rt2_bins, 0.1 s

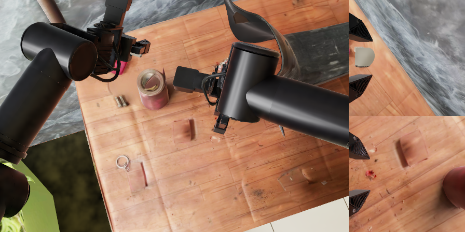R 477 -129 38, 0 1 -100, 96 -26 0, 53. L 680 99 66, 52 -19 -83, -34 -94 0, 58. Camera 208 -6 944, 29 0 -96, -1 -100 0

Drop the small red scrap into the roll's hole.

0 128 128 128 128 128 128 127 128 128 128 128 128 128 109
